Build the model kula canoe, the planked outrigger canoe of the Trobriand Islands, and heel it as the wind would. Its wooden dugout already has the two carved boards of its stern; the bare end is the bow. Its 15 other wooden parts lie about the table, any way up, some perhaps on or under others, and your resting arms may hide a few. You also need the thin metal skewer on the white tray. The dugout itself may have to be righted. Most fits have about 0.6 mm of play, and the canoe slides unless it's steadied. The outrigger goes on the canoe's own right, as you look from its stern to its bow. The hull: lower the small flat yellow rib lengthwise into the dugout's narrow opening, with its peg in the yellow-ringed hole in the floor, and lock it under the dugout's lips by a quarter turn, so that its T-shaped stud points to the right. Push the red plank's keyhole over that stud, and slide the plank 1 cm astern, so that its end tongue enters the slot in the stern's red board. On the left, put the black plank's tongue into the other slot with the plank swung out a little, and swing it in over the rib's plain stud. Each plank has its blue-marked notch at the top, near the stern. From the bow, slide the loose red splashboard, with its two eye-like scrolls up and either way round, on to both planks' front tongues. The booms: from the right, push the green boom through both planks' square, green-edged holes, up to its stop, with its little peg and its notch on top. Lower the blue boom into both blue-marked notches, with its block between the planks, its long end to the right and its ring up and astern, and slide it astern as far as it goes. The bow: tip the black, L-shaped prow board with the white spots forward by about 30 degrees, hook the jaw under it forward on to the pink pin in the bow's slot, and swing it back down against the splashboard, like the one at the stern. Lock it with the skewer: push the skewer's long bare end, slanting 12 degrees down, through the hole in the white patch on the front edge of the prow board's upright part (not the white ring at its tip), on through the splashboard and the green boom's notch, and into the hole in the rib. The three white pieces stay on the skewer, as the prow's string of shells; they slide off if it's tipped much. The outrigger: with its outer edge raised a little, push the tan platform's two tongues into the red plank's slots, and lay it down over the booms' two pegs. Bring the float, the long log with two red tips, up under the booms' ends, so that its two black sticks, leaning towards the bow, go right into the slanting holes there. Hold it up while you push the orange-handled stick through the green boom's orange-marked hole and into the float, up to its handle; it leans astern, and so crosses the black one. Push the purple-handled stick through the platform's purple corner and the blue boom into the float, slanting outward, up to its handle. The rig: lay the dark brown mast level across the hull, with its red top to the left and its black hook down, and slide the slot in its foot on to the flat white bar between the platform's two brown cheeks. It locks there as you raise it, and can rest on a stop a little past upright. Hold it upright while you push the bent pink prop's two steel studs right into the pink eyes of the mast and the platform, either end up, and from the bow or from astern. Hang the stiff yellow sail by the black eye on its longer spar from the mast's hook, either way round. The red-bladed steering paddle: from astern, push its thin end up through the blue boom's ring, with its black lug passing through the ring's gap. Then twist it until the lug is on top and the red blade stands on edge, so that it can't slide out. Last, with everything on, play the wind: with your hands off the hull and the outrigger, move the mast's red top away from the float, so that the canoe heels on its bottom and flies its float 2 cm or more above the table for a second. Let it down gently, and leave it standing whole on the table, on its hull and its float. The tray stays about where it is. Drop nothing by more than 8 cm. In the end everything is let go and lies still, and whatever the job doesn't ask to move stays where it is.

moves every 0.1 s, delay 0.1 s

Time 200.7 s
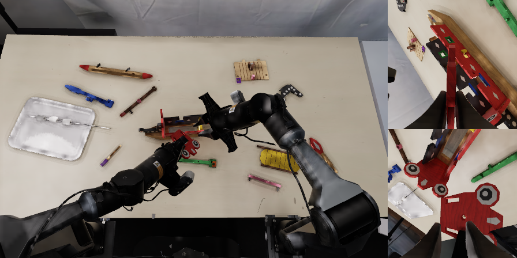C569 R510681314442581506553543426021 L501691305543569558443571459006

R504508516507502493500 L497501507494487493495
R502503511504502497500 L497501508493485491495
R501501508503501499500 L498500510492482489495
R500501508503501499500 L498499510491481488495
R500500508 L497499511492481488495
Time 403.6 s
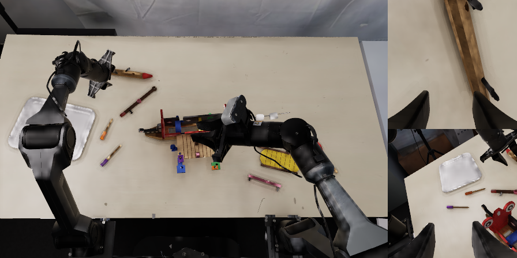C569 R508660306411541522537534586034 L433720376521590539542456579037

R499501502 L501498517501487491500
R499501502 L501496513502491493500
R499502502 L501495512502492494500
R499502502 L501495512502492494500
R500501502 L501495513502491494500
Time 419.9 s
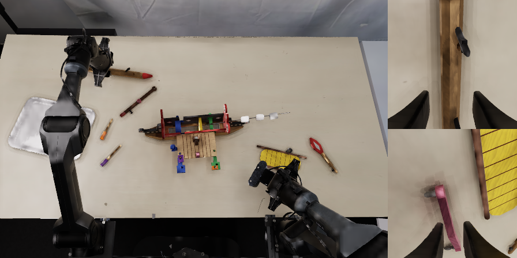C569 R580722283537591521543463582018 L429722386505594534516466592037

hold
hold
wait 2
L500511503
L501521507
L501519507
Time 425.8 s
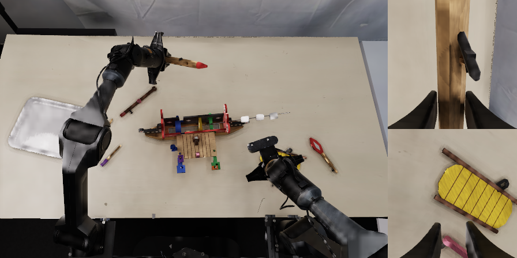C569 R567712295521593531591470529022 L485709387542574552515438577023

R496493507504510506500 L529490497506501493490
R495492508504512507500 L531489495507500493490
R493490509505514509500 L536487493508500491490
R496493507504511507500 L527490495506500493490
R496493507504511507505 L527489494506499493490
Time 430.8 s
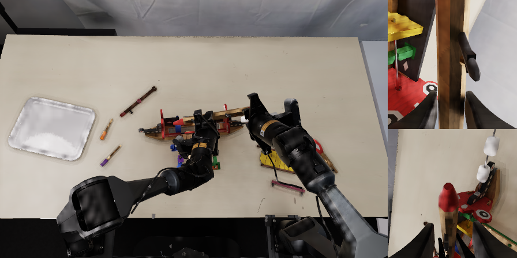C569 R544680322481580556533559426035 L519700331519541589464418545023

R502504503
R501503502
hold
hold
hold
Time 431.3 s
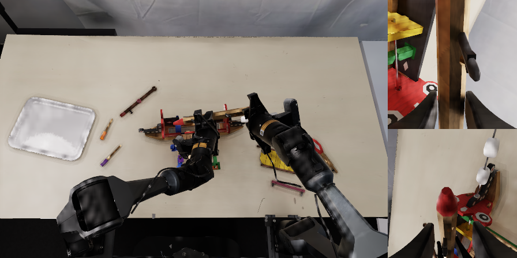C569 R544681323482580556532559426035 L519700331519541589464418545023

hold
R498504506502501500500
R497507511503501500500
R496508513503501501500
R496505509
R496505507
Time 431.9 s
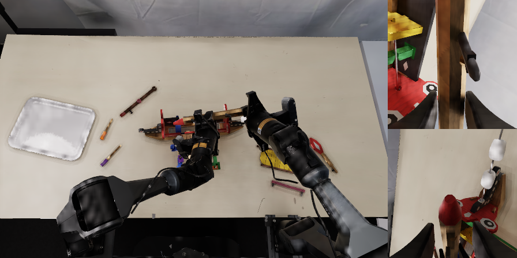C569 R543683326482579558531561427035 L519700331519541589464418545023

R497505506
R497506506
R498506506
R499504504
R499504503
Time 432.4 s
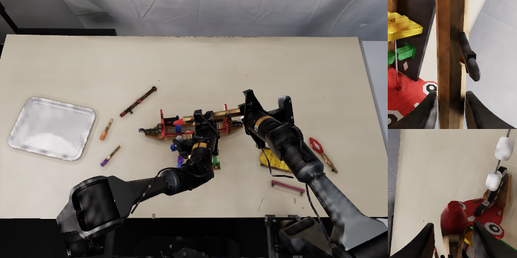C569 R542686328482579559531561428035 L519700331519541589464418545023

R500504504
R500503503
R501501502
hold
hold
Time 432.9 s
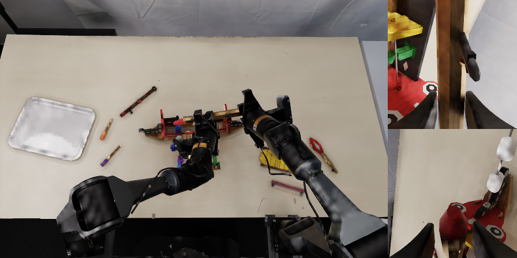C569 R542687329482579559531562428035 L519700331519541589464418545023

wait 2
R500500500501501500465
R500500500501501500465
R500500500500500500479
R500499500500500500479
R500499500500500500479
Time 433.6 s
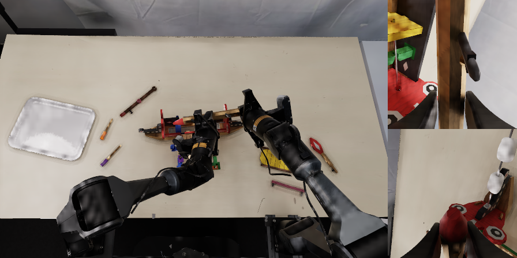C569 R542687330482578559531562428022 L519700331519541589464418545023

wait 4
L500500500500500500514
L500500500500500500514
L500500500500500500511
hold
hold
hold
L497492487
L494485474
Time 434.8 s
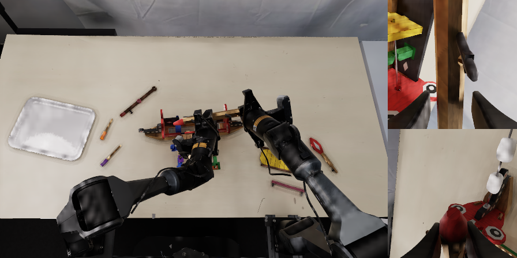C569 R542687329482579559531562428022 L519700331519541589464418545035

L494486474
L496478483501499496500
L497470492501499492500
L498462496502499490500
L499473497501499492500
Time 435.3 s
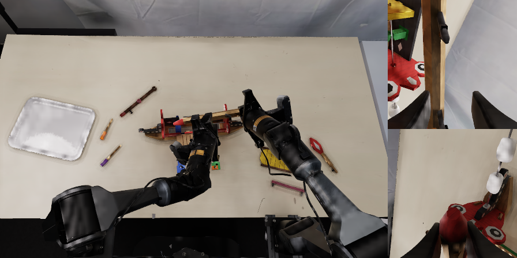C569 R542687329482579559531562428022 L518689324522537590460419543035

R495501491498498502490 L499473504501501492500
R491502481496495503490 L499469510501503491500
R489502475494494504490 L500465513501504489500
R486502471493492505490 L498478524499508493500
R484502470493491506490 L496494532497511497500
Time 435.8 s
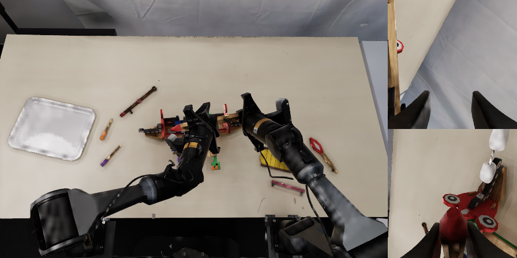C569 R540687325477580555532560426022 L516677328527532591451424541035

R484502470494491506490 L496505535496513500500
R481502467494490507490 L492512532494514501495
R479502463493489508490 L487517529493514502495
R479503464493489509490 L485519525492513503500
R481511465490491509490 L480522519491513503500
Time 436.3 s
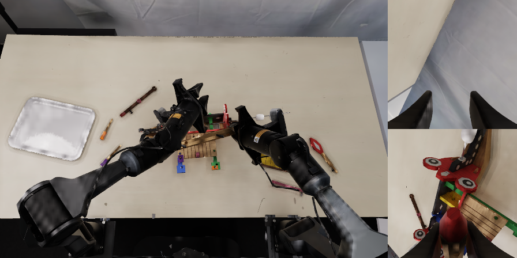C569 R534687313463582544536556426022 L511679342540537584457427553032

R483520466488494508490 L476525515489513503500
R485524467487495507490 L474527513488512503500
R490529471486498506490 L471527507487512502495
R494532474485500505490 L469527502487512502495
R496535475483502504490 L468527500487512501500
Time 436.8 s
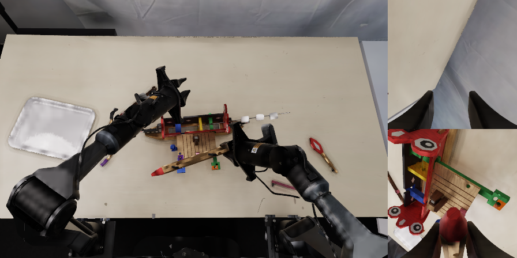C569 R528694302452583529535548420022 L498686349550549572470433567028

R498526482487502502490 L480520497490508500500
R501525484488503501490 L479519493489508500500
R503527483488504501490 L475521488488509500500
R504531480486505501490 L468524485485510500500
R503524485489504500490 L476519488488507500500
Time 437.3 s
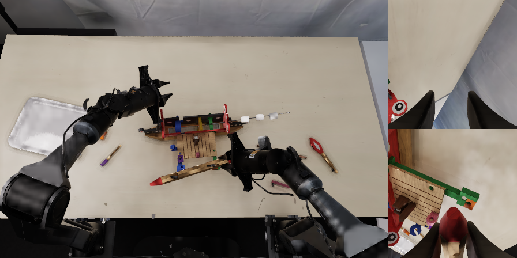C569 R528704295450585516531535412022 L485693349556558559477442578027

R503522486490505500490 L477516485488507499500
R504523485489506500490 L474516481486507498500
R505528482487507500490 L469518476484507497500
R505521486490505500490 L478514481487505497500
R505521486490506500490 L480513478487505497500
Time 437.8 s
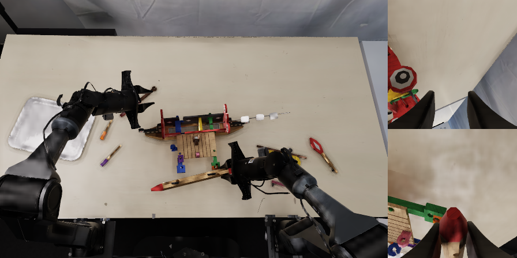C569 R529713289451587507525522406022 L472698344560566546484454587027

R505524485488507499490 L477513475485506496500
R506529481486508499490 L472515470483506495500
R504533492486508500490 L475523468481505495500
R502533502488508500490 L482527469480504494500
R500529508490507501490 L488527473481504494500
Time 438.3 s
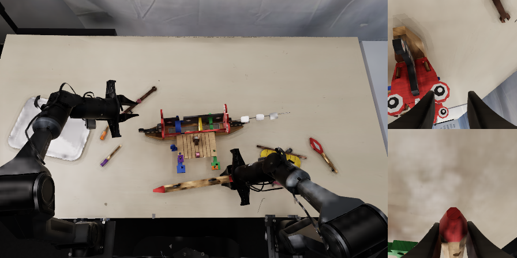C569 R530722286451587497517506402022 L461703334564571530487471595027

R500518506495505500490 L496525478484503495500
R499508502497502501490 L501522483487502496500
R500503500 L503520486489501496500
R500502498 L504516488491501496500
R500502497 L504514489492501496500
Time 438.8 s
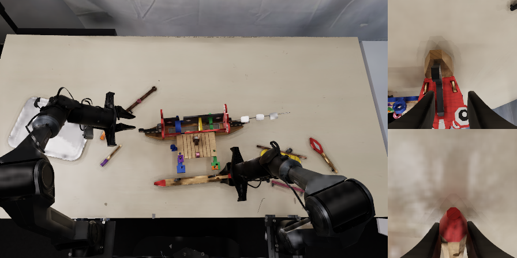C569 R530728289451587496512501401022 L458712328567573517489487599027

R499502496 L504511490493501496500
R500501496 L504510491493501497500
R500501497 L504509491493501497500
R500501497 L505509491493501496500
R500501497 L505508492494500496500
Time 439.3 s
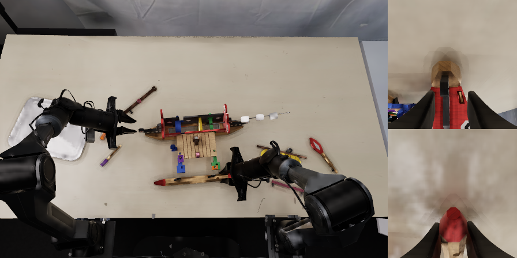C569 R530728289451587495511501401022 L458716326567573513489492599027

R500500497 L504505492495500497500
R500500498 L504502494496500497500
L504501495496500497500
L504501495496500497500
L504501496496500497500
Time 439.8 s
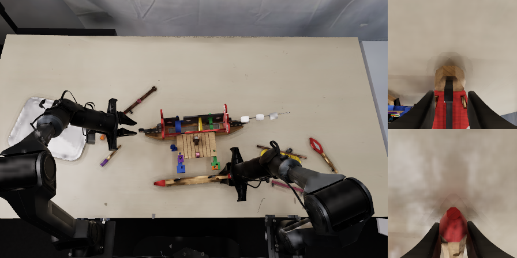C569 R530728288450587495511500401022 L459718325567573511489495599027

L503500496497500497500
L503499498
L502499499
hold
hold
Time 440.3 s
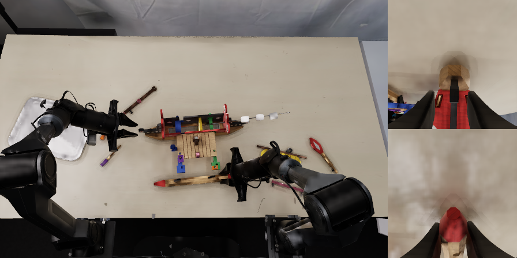C569 R530728288450587494511500401022 L459718323569572509490498599027

hold
hold
R500501502 L505502502501500500500
R500501504 L509504503
R500501505 L511505504502500500500
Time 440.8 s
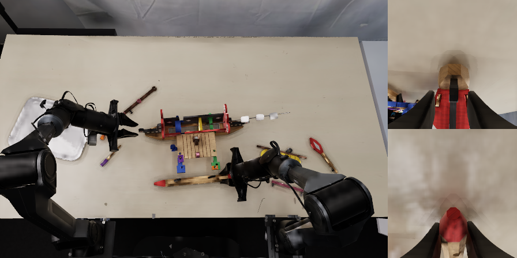C569 R530729288450587494511500401022 L460718323570571509489498599027

R499500505 L509504504
R498500507 L507505504503500501500
R498499508 L506506503503500501500
R498500509 L506508503
R498499509 L505507503
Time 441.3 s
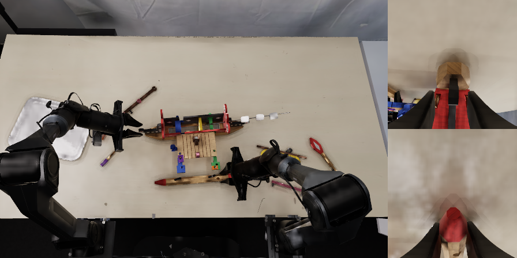C569 R531729289451587494510498401022 L463719324571570510488499599027

R498499507 L504506503
R498498505 L504506503502501502500
R498498504 L503505503
R498499504 L502504503502501502500
R498499504 L501502503503500502500
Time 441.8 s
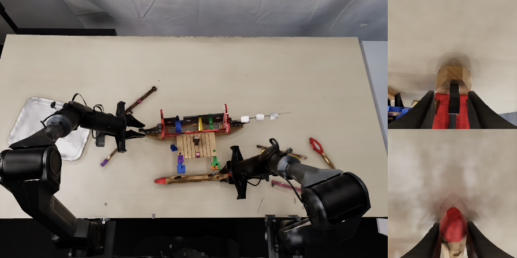C569 R530729290450587494510499401022 L465721324571570509488499599027

R499499504 L500501503503500501500
R499499502 L500501503503501501500
L500501502
L500500501501500501473
L500500501501500501473
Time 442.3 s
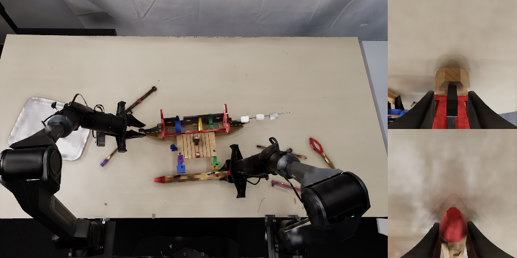C569 R530729291450587494511500401022 L465722324570571510489497599020

L500500501500500500488
L500500501500500500492
L500500501500500500492
L500500500500500500492
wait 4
R500500503
R500500506
R500501507
R500501508
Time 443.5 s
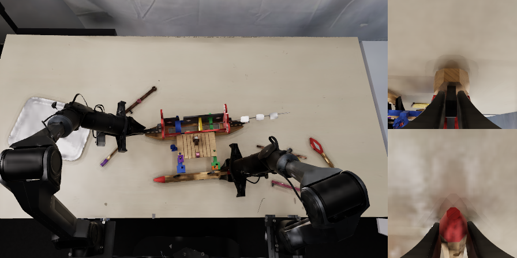C569 R530729292450587494512500401022 L465722324570571510489497599009

R501501509
R501500509
R501500509
R501501508499501501490
R501501508
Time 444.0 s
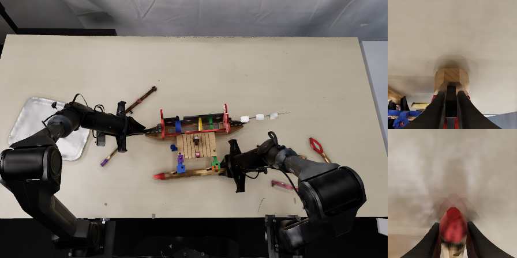C569 R529729295450587494513501401022 L465722324570571510489497599009

R501501505
R501500503
hold
hold
hold
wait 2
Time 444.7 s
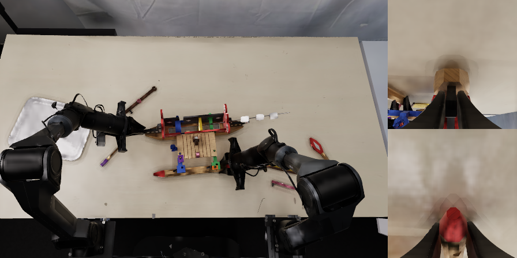C569 R529729297450586494512500401022 L465722324570571510489497599009

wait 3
R501499500
hold
R501498501
R502497501
R502496501
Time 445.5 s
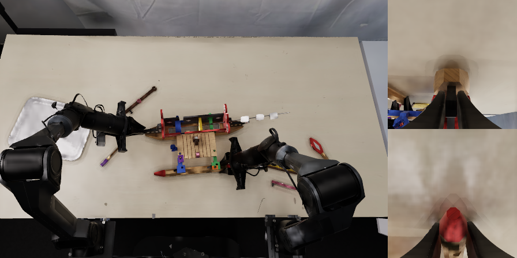C569 R530729297450586494512500401022 L465722324570571510489497599009

R502495501
R502494501
R502493501
R502493501
R502493502
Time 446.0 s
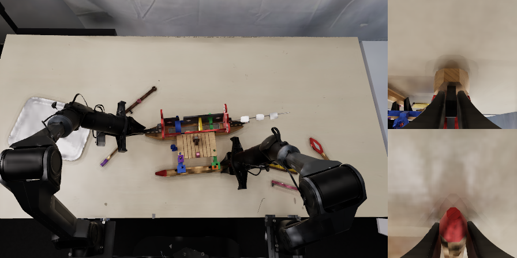C569 R531729297450586493512499401022 L465722324570571510489497599009

R502493502
R502493501
R501494501
R500495501
R500496501
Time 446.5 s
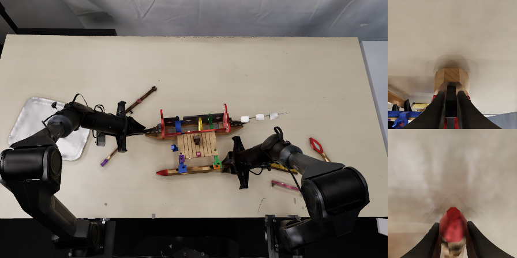C569 R532727297450586493512499401022 L465722324570571510489497599009

R500496501
R500497501
hold
hold
hold
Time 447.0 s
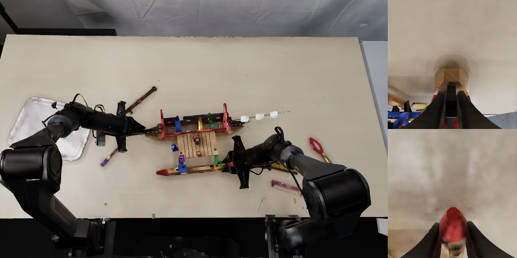C569 R532727297450586494512500401022 L465722324570571510489497599009

hold
R499501501499499499490
R498501501498498498490
R499500502498498498490
R499500501
R500500500
R501500499
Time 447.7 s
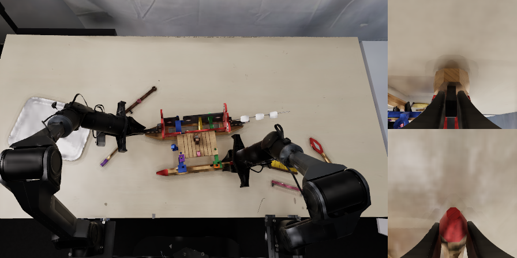C569 R532726298451587492514499401022 L465722324570571510488497599009

R501500500
R502499500
R502498501
R502498501
R501498501
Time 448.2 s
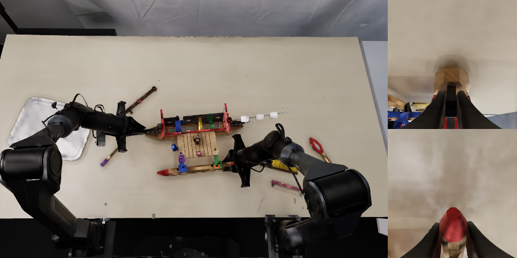C569 R533725297452587491514497401022 L465722324570571510488497599009

hold
hold
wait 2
L500499501500500500514
L500500500500500500513
L500500500500500500509
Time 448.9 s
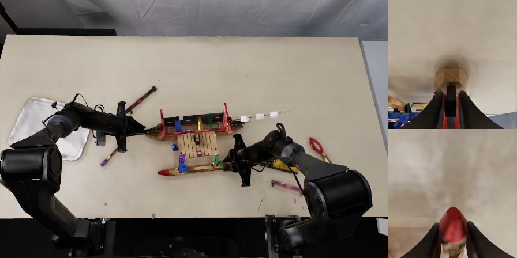C569 R533725298452587491514497401022 L465722324570571510489497599016

hold
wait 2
L489491500500500501500
L477482499501500502500
L467485500505501508500
L461493501509503514500
